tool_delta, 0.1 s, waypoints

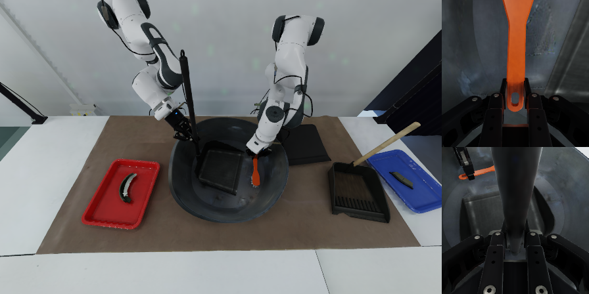R -98 593 465, 66 65 -38, -49 0 -87, 21. L 211 752 476, -1 100 7, -100 -1 6, 24. Camera 803, 2 81 58, 100 -3 0

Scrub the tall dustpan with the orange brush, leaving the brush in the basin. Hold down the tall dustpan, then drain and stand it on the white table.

R498499501500499501479 L495502514499500500476
